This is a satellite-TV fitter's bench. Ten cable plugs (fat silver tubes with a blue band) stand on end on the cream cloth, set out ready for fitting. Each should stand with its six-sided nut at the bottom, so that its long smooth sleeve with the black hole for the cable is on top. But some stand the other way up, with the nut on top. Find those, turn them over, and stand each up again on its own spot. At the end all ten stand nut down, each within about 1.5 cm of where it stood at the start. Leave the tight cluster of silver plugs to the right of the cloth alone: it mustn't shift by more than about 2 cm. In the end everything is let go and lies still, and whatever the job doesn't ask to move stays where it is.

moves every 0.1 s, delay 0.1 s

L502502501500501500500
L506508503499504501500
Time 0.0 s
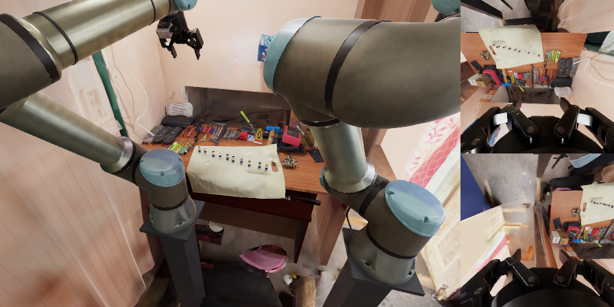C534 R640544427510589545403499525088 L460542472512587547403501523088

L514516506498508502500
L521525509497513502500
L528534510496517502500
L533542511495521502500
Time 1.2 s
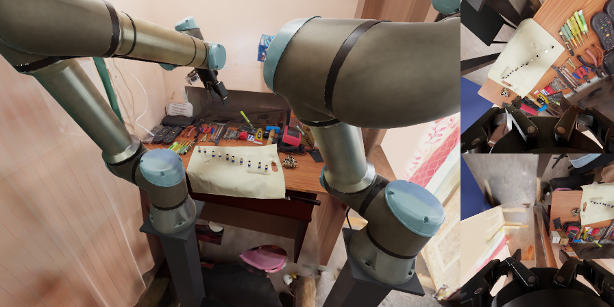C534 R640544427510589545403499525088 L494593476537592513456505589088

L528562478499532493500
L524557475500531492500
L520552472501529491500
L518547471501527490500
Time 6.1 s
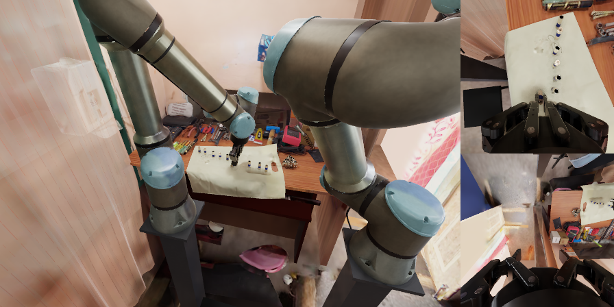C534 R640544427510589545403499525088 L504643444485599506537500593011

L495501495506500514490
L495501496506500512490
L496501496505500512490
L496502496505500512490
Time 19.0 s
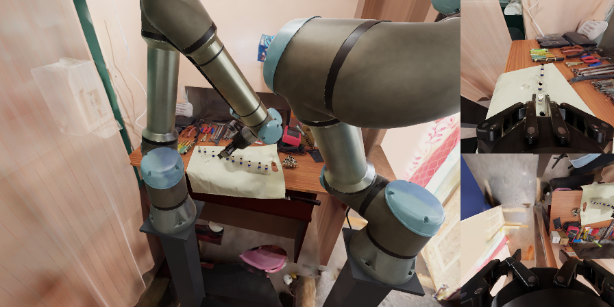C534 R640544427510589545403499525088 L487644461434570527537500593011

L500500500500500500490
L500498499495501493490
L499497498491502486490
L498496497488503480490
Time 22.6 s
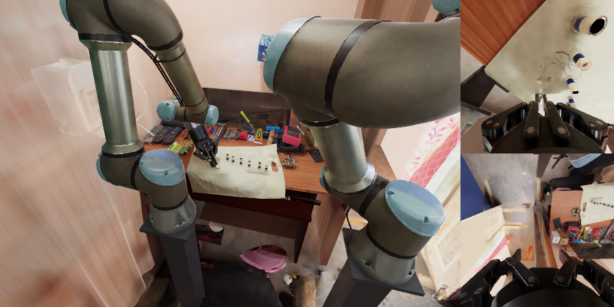C534 R640544427510589545403499525088 L483646445547578458565502576011

L499503500495502492490
L500503499495501492490
L500502500497501495490
L500500500499500498514
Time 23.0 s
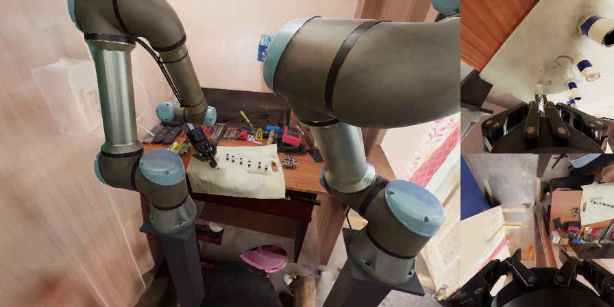C534 R640544427510589545403499525088 L483647445552572454566500575011

L500500500500500500514
L500500500500500500514
L500500500500500500505
hold
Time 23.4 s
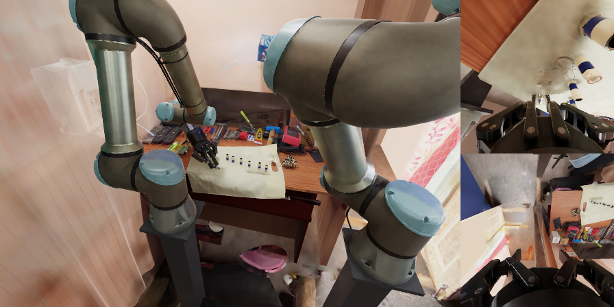C534 R640544427510589545403499525088 L483647445553571453566500575024

hold
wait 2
L500500499505500506500
L501500499511500512500
L501499499516500517500
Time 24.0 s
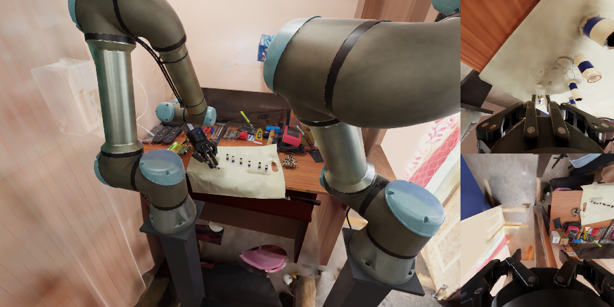C534 R640544427510589545403499525088 L483647444548577457566500575024

L501499500516500517500
L501500499515500517500
L502500499515500517500
L502500499515500517500
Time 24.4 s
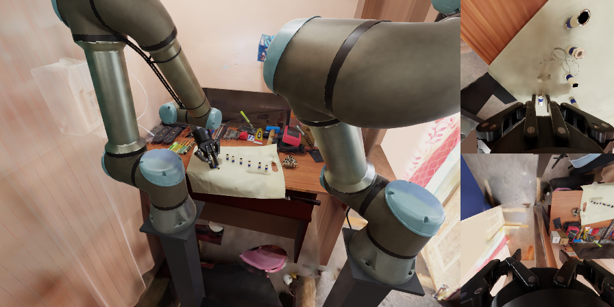C534 R640544427510589545403499525088 L483647444532590472566500575024

L501500500516500517500
L501500500516501517500
L501500500516501517500
L502499500515500517500
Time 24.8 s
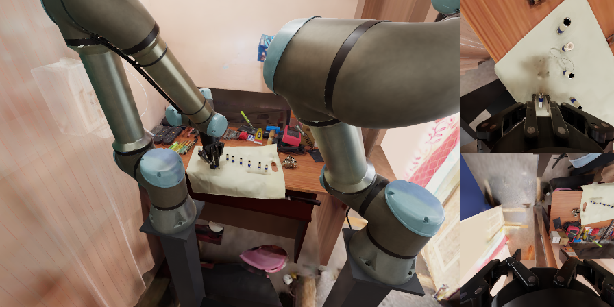C534 R640544427510589545403499525088 L483647444508599493567500575024

L501499499515500516500
L501499499515500516500
L501499499516500517500
L502499500516500517500
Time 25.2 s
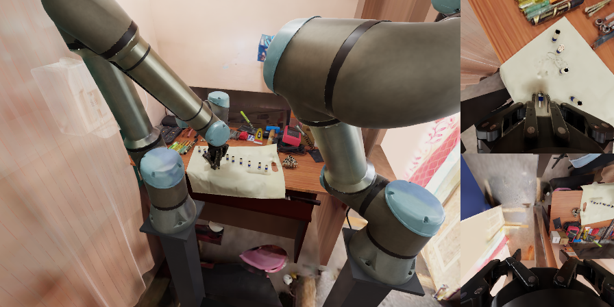C534 R640544427510589545403499525088 L483647444487598511566500575024

L502499500516500517500
L501499500515500517500
L501499499515500517500
L502499500510500511500
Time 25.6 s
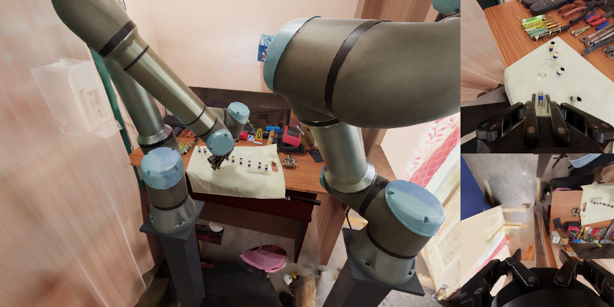C534 R640544427510589545403499525088 L483647444468591528566500575024

L502499499510501510500
L501499500511500512500
L502499499510501511500
L502499500510500511500
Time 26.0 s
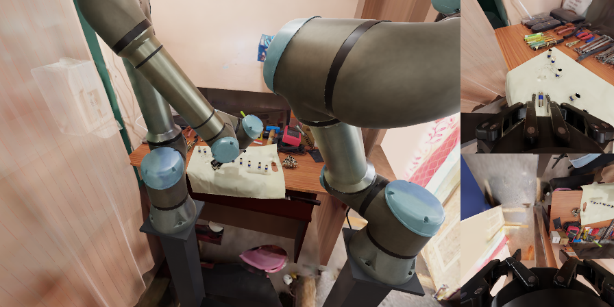C534 R640544427510589545403499525088 L484647444455580540567500575024

L501500499510500511500
L502500500510500510500
L502500500509500510500
L502500500509500510500
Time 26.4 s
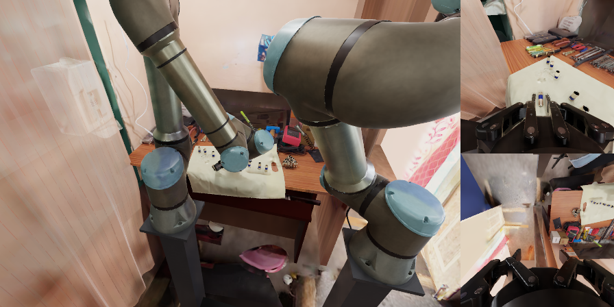C534 R640544427510589545403499525088 L484647444445568549566500575024

L502500499510500511500
L501501499506500506500
L501501499502500502500
L501501500500500500476
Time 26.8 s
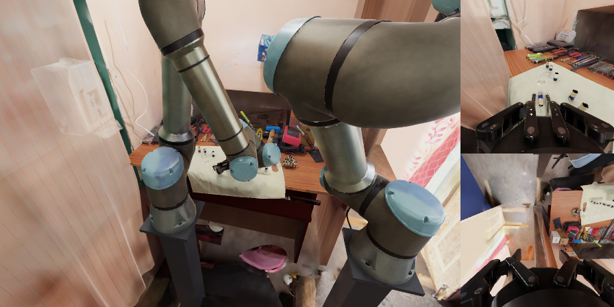C534 R640544427510589545403499525088 L484647443439557554566500575024

L501500500500500500476
L500500500500500500477
L501500500500500500490
L501500500500500500490
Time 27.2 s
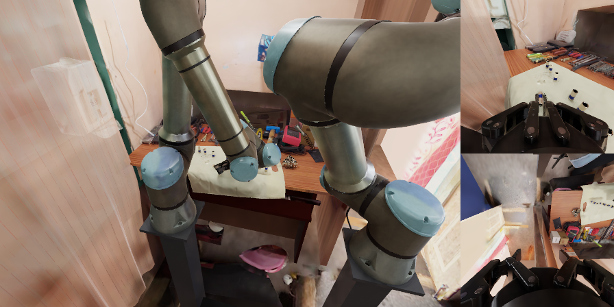C534 R640544427510589545403499525088 L484647443439557554566500575011

L500500500500500500490
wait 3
L500497501496499493490
L500495502491498486490
L501493504488496481490
L501494505488496481490
L501495507488496481490
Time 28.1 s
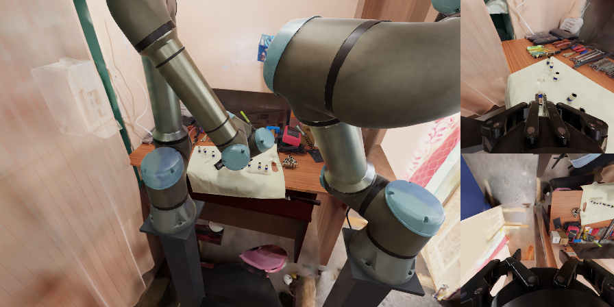C534 R640544427510589545403499525088 L485645444450574544563496578011

L500497509488496481490
L501497511488496481490
L501497511488496481490
L501497512488496481490
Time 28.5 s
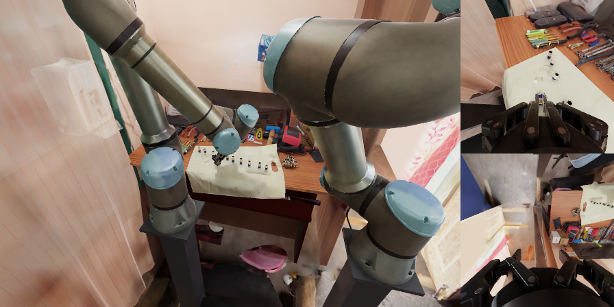C534 R640544427510589545403499525088 L485644448469590530558493581011

L501498512488496481490
L502498514488496481490
L502498514488497481490
L502499514488496481490
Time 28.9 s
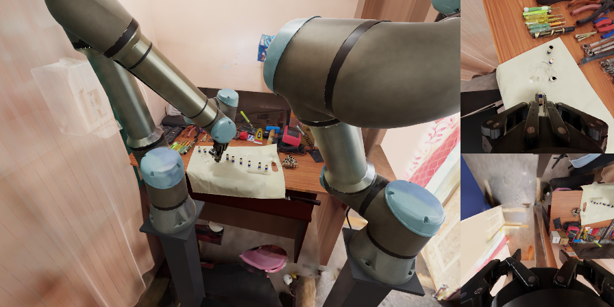C534 R640544427510589545403499525088 L485643452488598516553493585011

L502499513488496481490
L502499513488496481490
L502499513488496481490
L501500511488496481490
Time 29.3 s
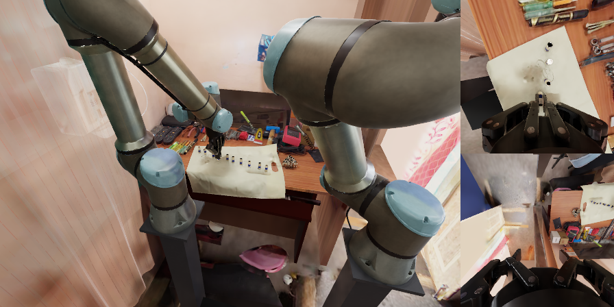C534 R640544427510589545403499525088 L486643457514599499546494589010

L501500510488496481490
L501501508488496481490
L502501508488496481490
L501501505488496481490
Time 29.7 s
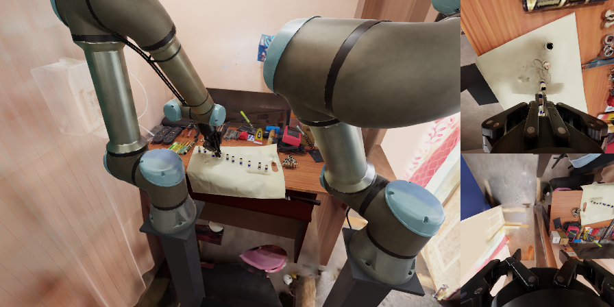C534 R640544427510589545403499525088 L487643460535593488541497591010

L500501504488496481490
L500502502493498488490
L500503501497499494490
L501502500
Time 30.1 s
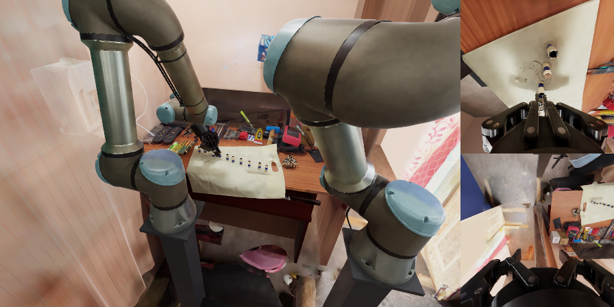C534 R640544427510589545403499525088 L487643462553582479537500593010

L500502499
L500501500500500500514
L500501500500500500514
L500500499500500500514
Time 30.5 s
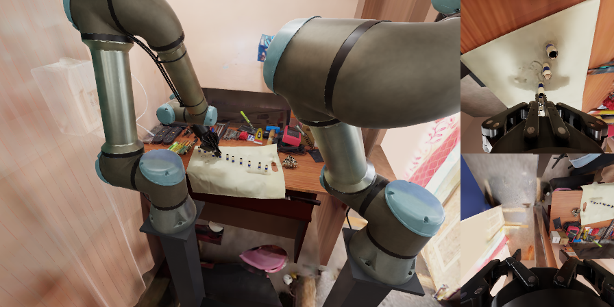C534 R640544427510589545403499525088 L487643461554582479537500593015

L500499499500500500505
L500493500
L500487500
L500482501
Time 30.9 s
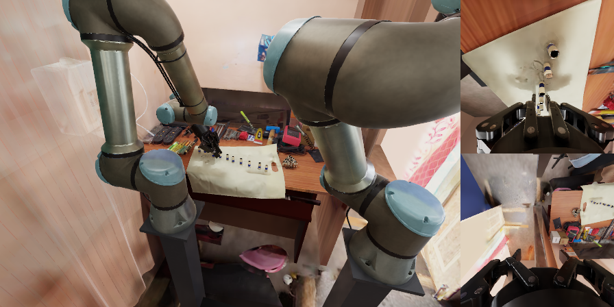C534 R640544427510589545403499525088 L487642461554582479537500593024

L500482501
L500483501
L500486501
L500492501
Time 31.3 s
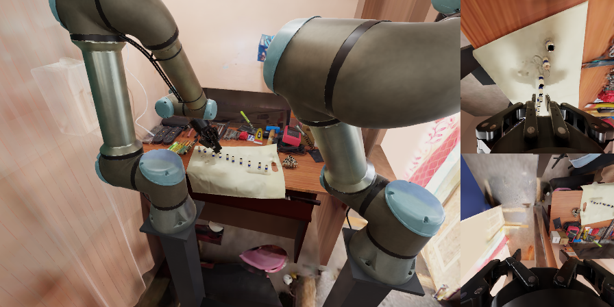C534 R640544427510589545403499525088 L487636461554582479537500593024

L500497501
hold
hold
L495500504
L482500513499500499500
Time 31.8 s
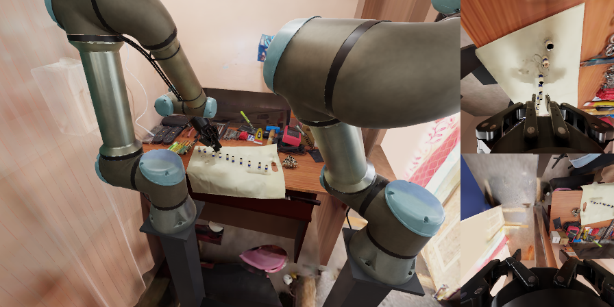C534 R640544427510589545403499525088 L486635461554582479537500593024

L464501522497501497500
L452501526497500494500
L452501523498500493500
L464501515499499495500
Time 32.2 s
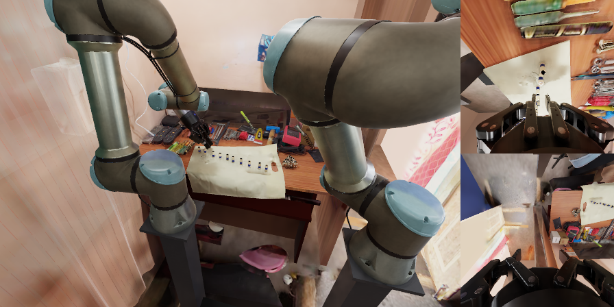C534 R640544427510589545403499525088 L474635468557579477537500593024

L483500507
L495501502
L501500500
hold
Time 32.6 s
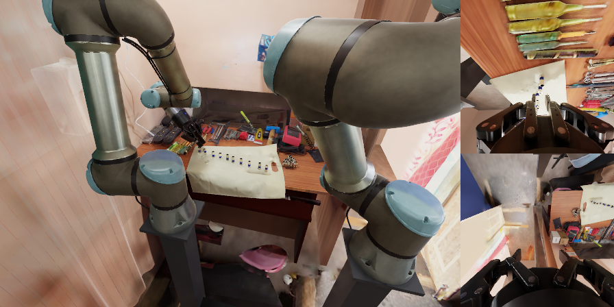C534 R640544427510589545403499525088 L467635471560577477536500593024

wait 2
L501506499
L502512499
L503517499
L503517499
L503516499
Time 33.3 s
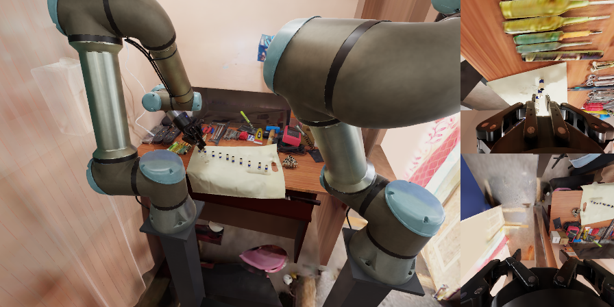C534 R640544427510589545403499525088 L468639471560577477536500593024

L502512499
L502508499
L501504499500500500476
L501503499500500500476
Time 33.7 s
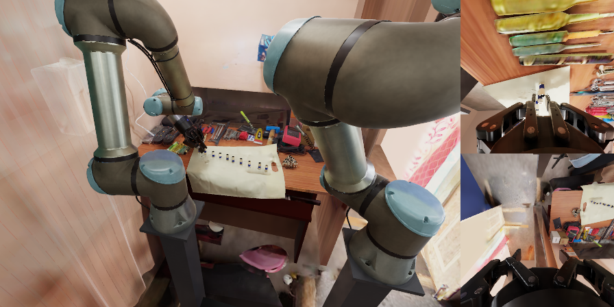C534 R640544427510589545403499525088 L469643471560577477536500593023

L500501499499500500477
L500501500499500500488
L500499499502500508488
L500498499506500515488
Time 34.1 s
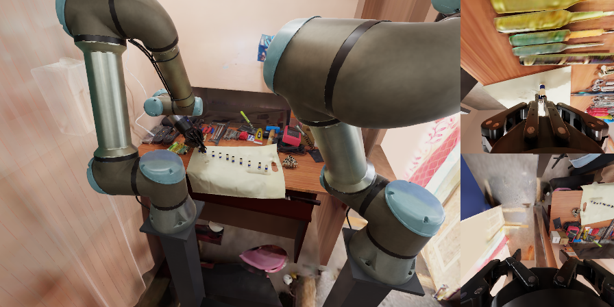C534 R640544427510589545403499525088 L469643471560577477536500593012

L499497496509501521490
L498497495509500521490
L498498492509500521490
L498499491508500521490
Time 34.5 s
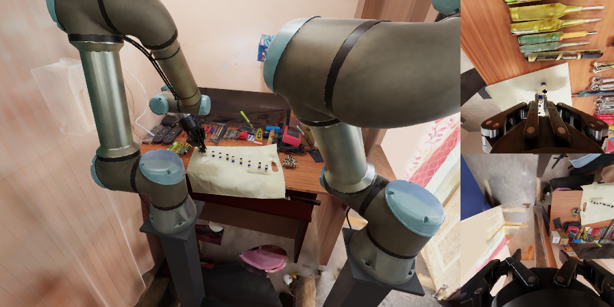C534 R640544427510589545403499525088 L468643469536592486536500593012

L498500490508500521490
L498500490508500521490
L498500488509500521490
L498500488509500521490
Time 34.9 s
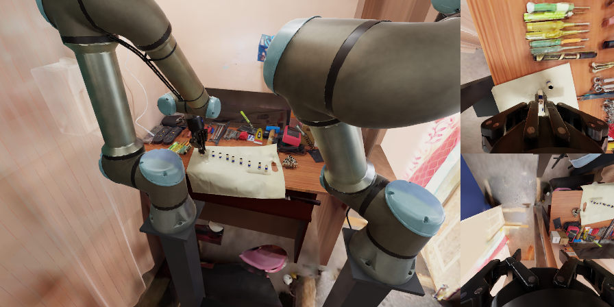C534 R640544427510589545403499525088 L468643466513599494537500593012

L497501487509500520490
L497502488508500519490
L498501491505500513490
L498501492505500513490
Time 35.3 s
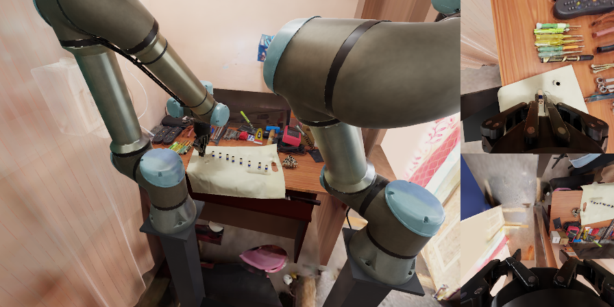C534 R640544427510589545403499525088 L467643461489599505537500593012

L498501492505500513490
L498502491505500514490
L498502493505500512490
L498502493505500512490
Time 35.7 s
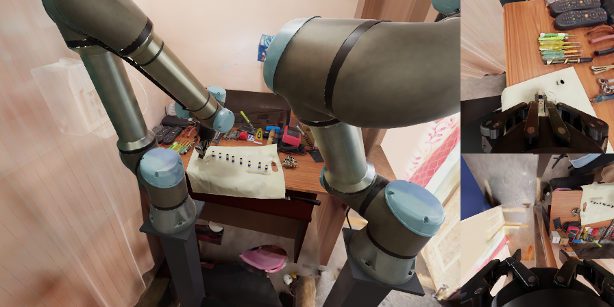C534 R640544427510589545403499525088 L466644458471595511537500593012

L499501493505500512490
L499501495504500510490
L498502496503500509490
L498502496503500509490
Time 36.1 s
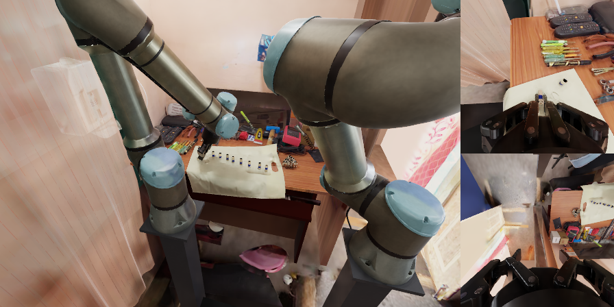C534 R640544427510589545403499525088 L466644456460590516537500593012

L499501495504500510490
L500501496504500509490
L500501497503500507490
L499502498502500507490
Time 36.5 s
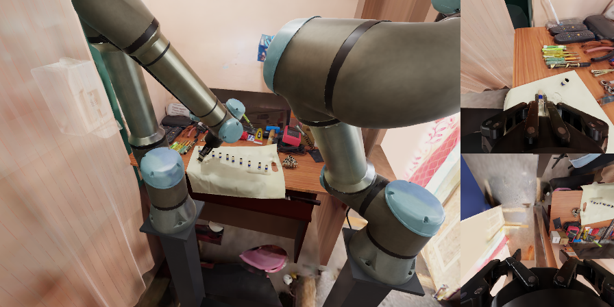C534 R640544427510589545403499525088 L465645455449584520537500593012

L500501498502500507490
L500501498503500507490
L500501498503500506490
L500501499503500506490
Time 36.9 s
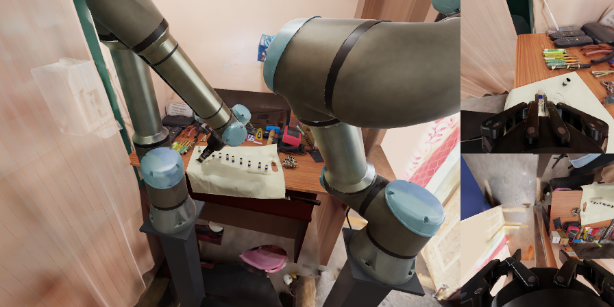C534 R640544427510589545403499525088 L465645454443579523537500593012

L499502498502500506490
L500501499502500505490
L500501499502500506490
L500501500503500507490
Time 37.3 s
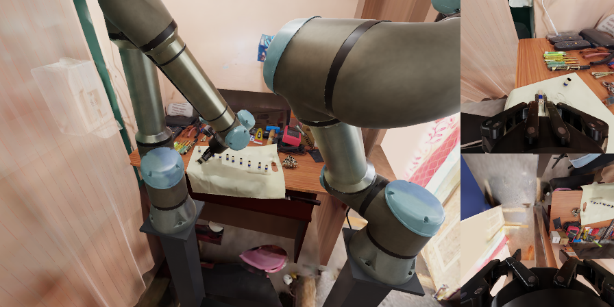C534 R640544427510589545403499525088 L465646453438575524537500593012

L500502499503500508490
L500502499503500508490
L500502499503500508490
L500501500503500506490
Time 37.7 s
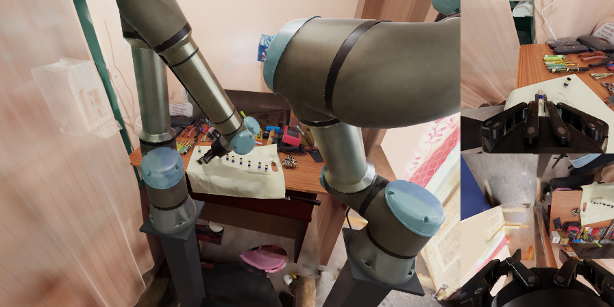C534 R640544427510589545403499525088 L465647453430567527537500593012

L500501500501501503514
L501500501500500501512
L500500500500500500512
hold
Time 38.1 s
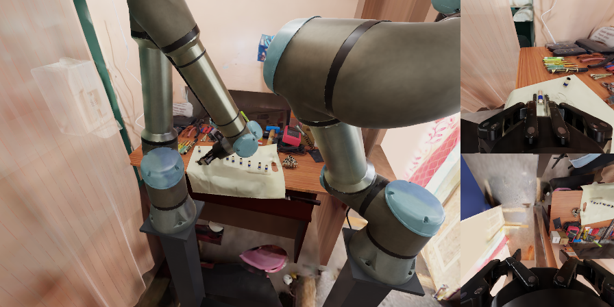C534 R640544427510589545403499525088 L465647453429564528537500593024

hold
hold
hold
L500499501497500493500
L500499501494500485500
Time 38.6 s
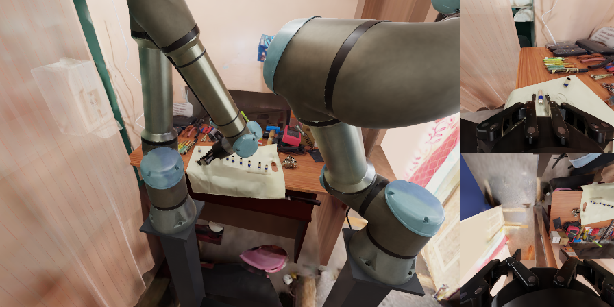C534 R640544427510589545403499525088 L465647453429565528537500593024

L498499501491500479500
L498500500491500479500
L498501500491500479500
L498501500492500479500
